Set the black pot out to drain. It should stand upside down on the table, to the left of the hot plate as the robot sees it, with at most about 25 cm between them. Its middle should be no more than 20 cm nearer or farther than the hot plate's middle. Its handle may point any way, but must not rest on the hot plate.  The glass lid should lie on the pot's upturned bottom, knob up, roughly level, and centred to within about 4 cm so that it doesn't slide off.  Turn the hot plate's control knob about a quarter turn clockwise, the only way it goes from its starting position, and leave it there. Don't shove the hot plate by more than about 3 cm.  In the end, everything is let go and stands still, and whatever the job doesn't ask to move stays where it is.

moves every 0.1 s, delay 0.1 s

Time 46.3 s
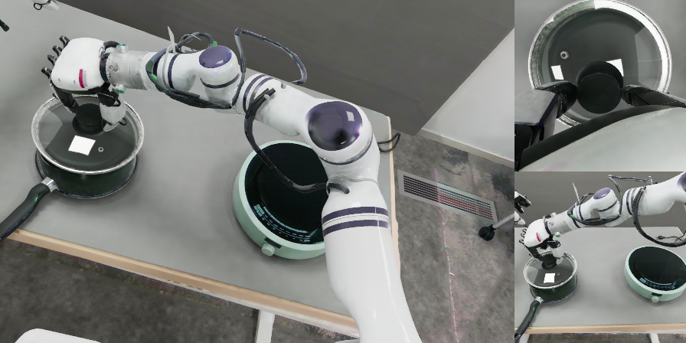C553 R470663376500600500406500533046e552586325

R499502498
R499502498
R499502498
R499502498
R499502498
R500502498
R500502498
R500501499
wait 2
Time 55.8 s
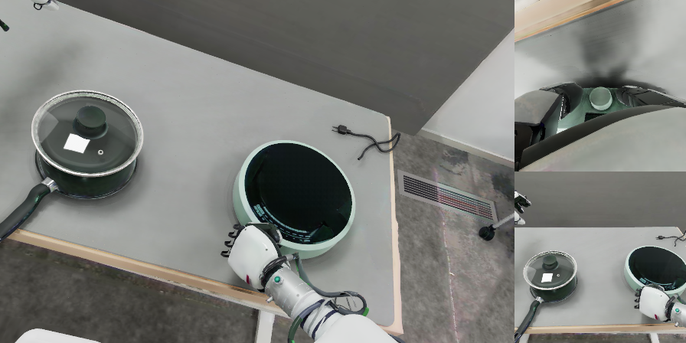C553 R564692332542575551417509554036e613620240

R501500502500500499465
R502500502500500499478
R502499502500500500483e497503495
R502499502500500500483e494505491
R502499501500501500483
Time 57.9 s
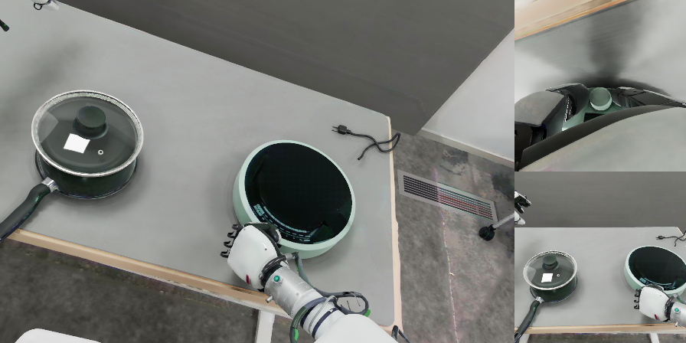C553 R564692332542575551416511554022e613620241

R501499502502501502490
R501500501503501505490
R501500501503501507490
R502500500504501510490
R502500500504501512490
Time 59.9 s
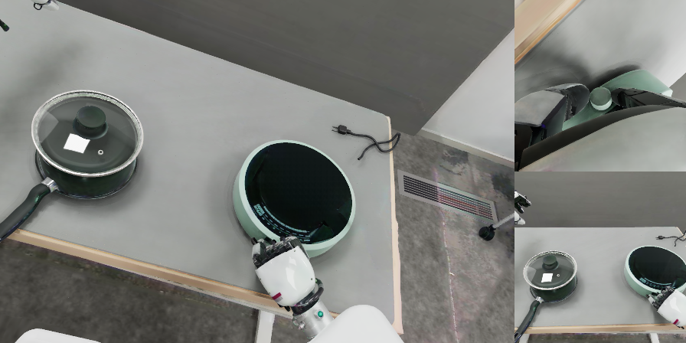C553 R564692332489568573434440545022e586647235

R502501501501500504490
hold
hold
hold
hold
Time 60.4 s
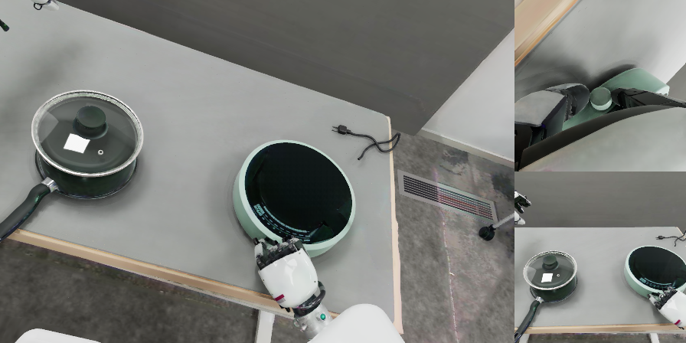C553 R564692332485566574437436544022e586648239

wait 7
R501500500
R500500500
R500500500500500500514
R500500500500500500514
R500500500500501500512
R501500500500500500506
R500500500500500500505
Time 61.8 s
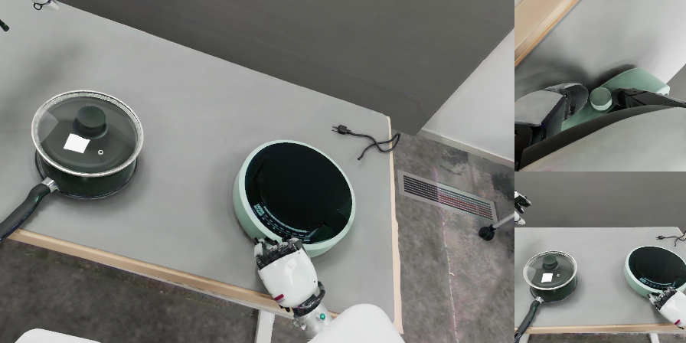C553 R564692332485566574437436544024e586648239

hold
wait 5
R500499498
R499498495
R497498492499500496500
R496498491497500493500
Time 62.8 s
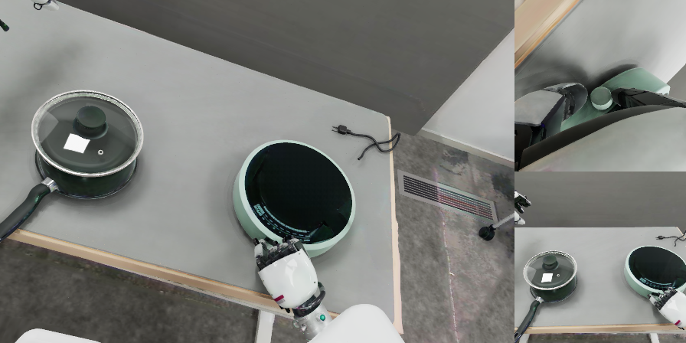C553 R564692331487566574436437545026e586647237

R496498492495500488500
R497498495494500485500
R497498497493499483500
R498497498493499483500
R499496499493500482500
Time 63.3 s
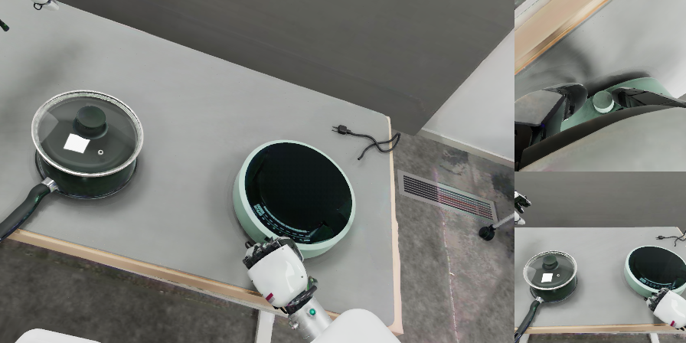C553 R563692329504575566424459551026e588639226

R498497499493500482500
R497497498494499483500
R497497498494499483500
R497497499493499483500e535475512
R497496500494499483500e547472527
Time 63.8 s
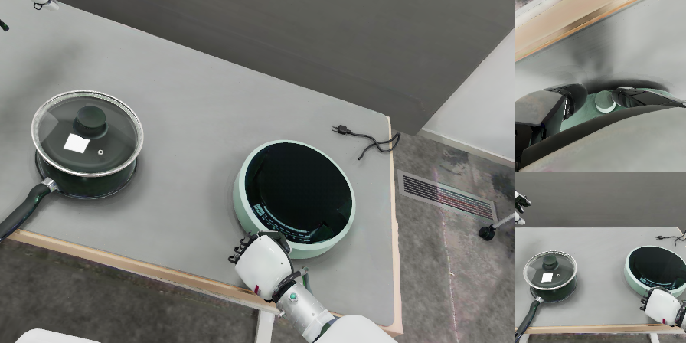C553 R563692329526577557417488555026e594631222

R498498502495498486500
R499500503496498490500
R501500506498498494500
R502499507500498497500
R502500506
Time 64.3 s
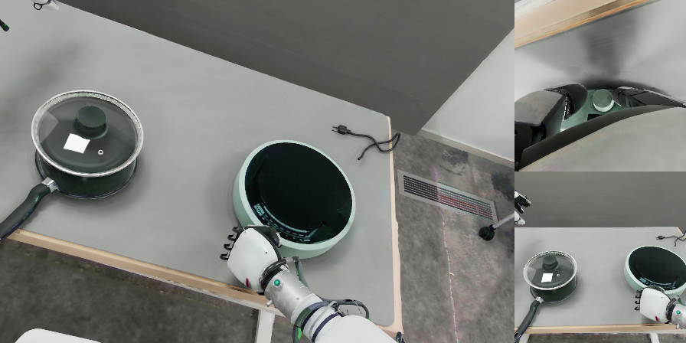C553 R563692330542575551416509554026e611621237

R502501504
R502501504
R501501502500500500472
R501501501500500500472
R501500501500500500482
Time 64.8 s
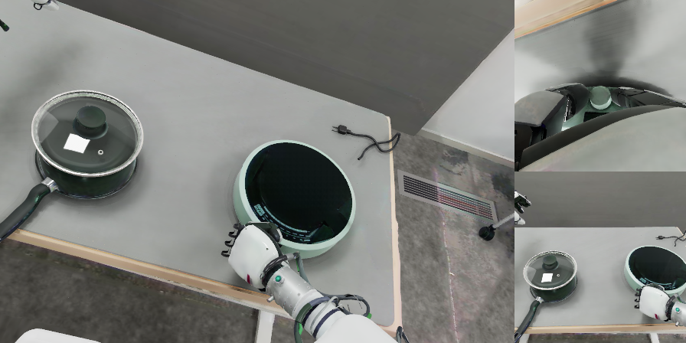C553 R564692332541575552416509554022e612621239

R501500501500500500482
R501500501500500499482
hold
hold
hold
hold
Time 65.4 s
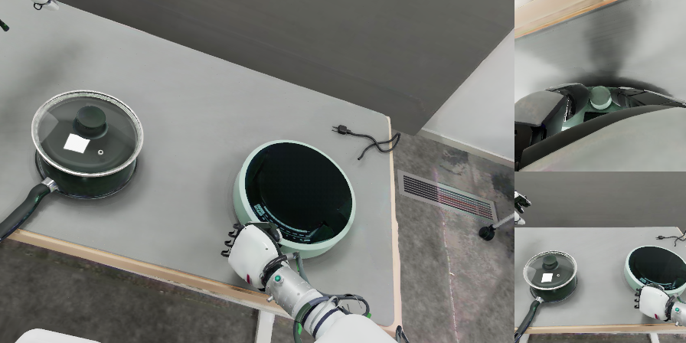C553 R564692332542575551416510554022e612621238

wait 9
R501500501501500501490
R501500501501500503490
R501500500502500505490
R501500500503500507490
R501500500504500509490
R501500500505501511490
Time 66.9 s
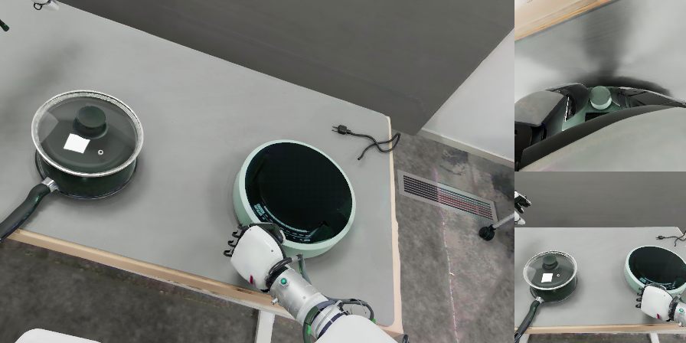C553 R564692332535576554415501553022e606625232

R501500501505501512490
R501500501505501513490
R501501501505500513490
R501501501505500512490
R501501501505500512490
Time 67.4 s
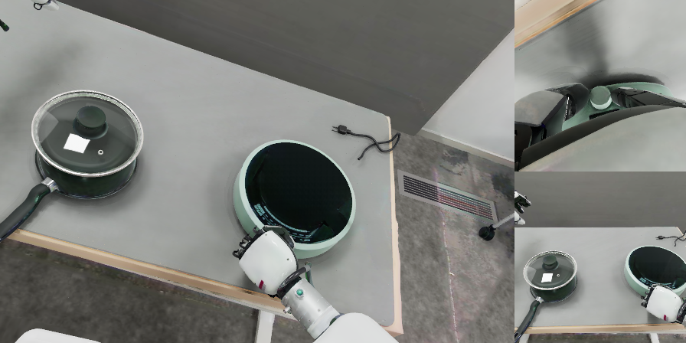C553 R564692332519577561418479553022e595633225

R501501501505500512490
R501501501504500512490
R501501501504500512490
R501501501505500512490
R501501501505501512490
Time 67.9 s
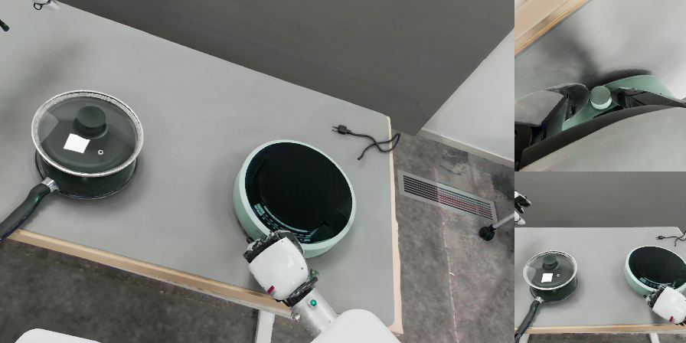C553 R564692332504575566423460550022e591639228

R501501501505500512490
R501501501505500512490
R501501501504500510490
R501501501503500509490
R501501501502500507490
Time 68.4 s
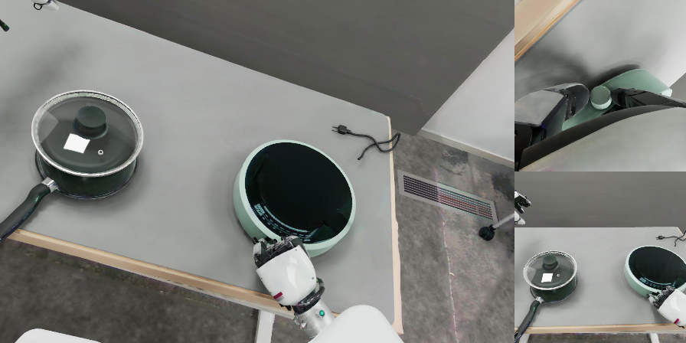C553 R564692332490568572433442545022e588645235

R501500501502501504490
hold
hold
hold
hold
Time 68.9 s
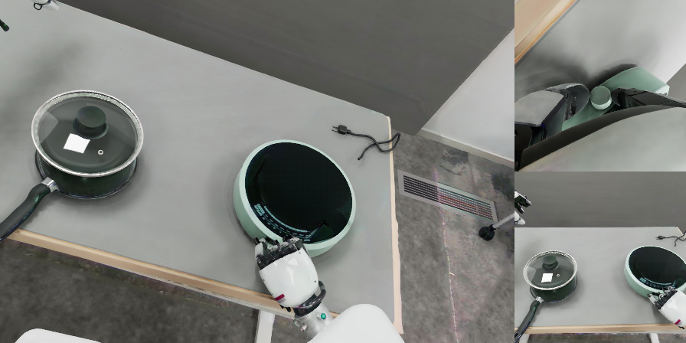C553 R564692332486566574436437544022e587647239

R501500500
hold
R500500500500500501520
R500500500500500501520
R501500500500500501516
R500500500500500500509
R500499501500500500507
R500499501500500500506
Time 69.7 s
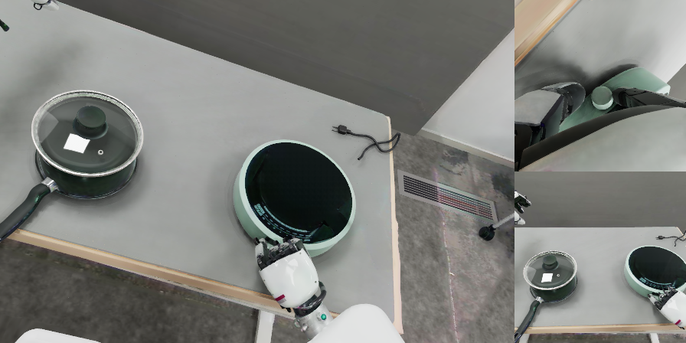C553 R564692332485566574437436544029e587647239

R500499500500500500505
R500499500500500500505
R500499500500500500505
R500499500500500500505
hold
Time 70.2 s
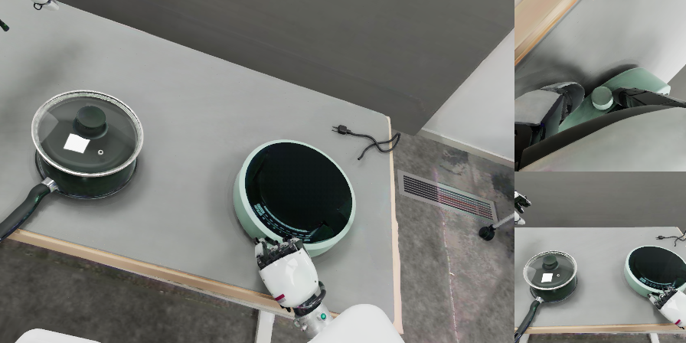C553 R564692332486566574437437544031e587647238

hold
R499498498
R498498496
R495495491500500500506
R492493486500500500505
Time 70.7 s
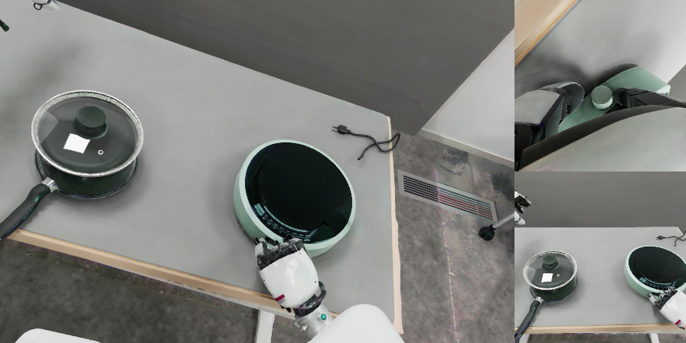C553 R564692331486566574436437545032e587646237

R490486481499500498512
R489480478498499496511
R488476478498499495517
R489477480498499494514
R492483484498499496514
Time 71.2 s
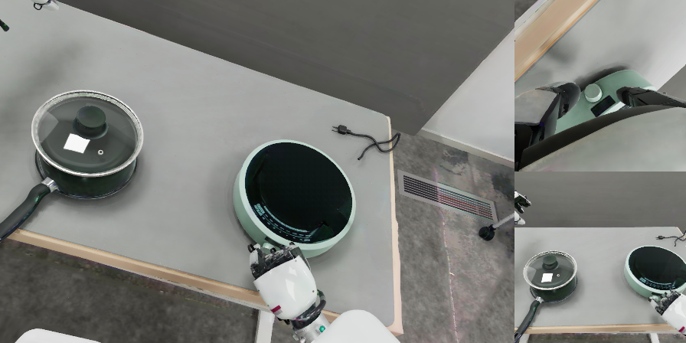C553 R560683323491568572433442546042e586639224

R494488489499499498511
R497495494500500499508
R498498497500500499506
R498500498500499500505
R498499498500499500505
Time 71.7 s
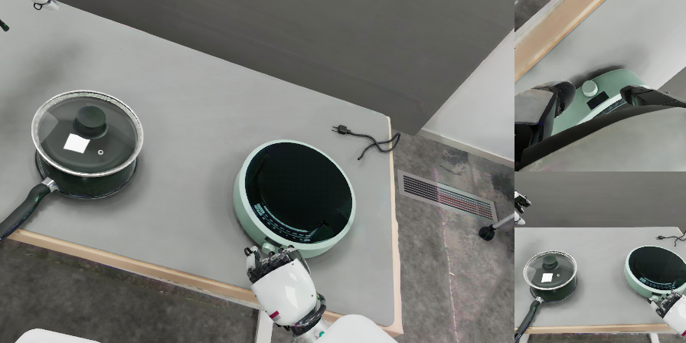C553 R559680320493570572431445547050e586634218

R498499498
R498499499
R498500499
R498500499
R498500498
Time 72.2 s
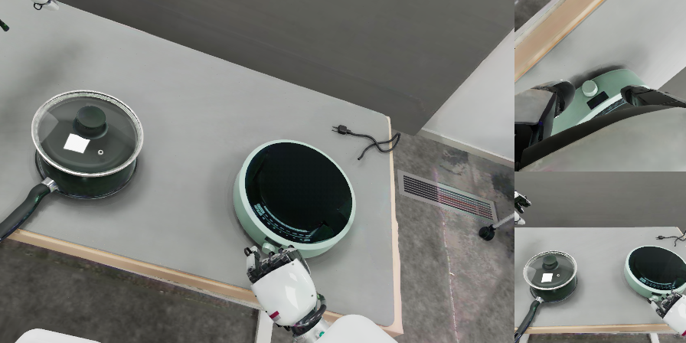C553 R559679320493570571431445547051e586633218

R498500498
R498500499
R498500499
R498500499
R498499498
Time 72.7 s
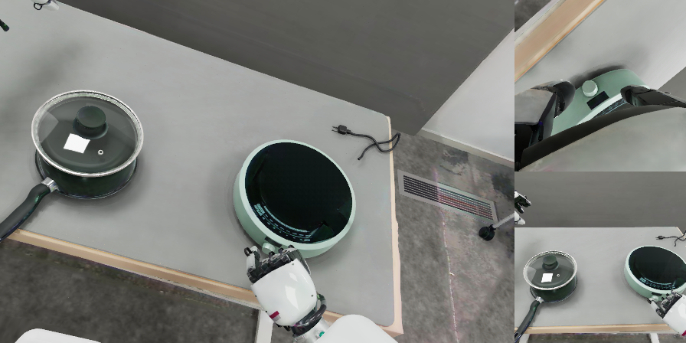C553 R559680320493570571431445547051e586633218

R498499498
R498500499
R498500499
R498499499
hold
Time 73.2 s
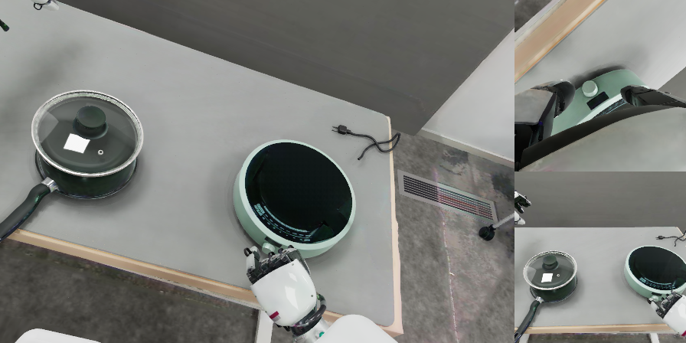C553 R559680320493570571431445547051e586633218

done
